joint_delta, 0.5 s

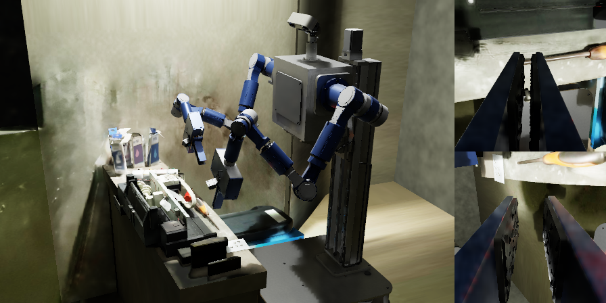R joints -66 110 106 -96 35 117 9, 425 -29 157, 0 82 -58, 1 -58 -82, 14. L joints -121 -85 115 -110 -34 117 -43, 460 252 106, 13 -30 -94, -2 -95 30, 3. Camera 940 1678 841, -32 -88 -34, -94 34 0

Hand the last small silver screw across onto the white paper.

R512482526470521550513499 L547580572475611486523497
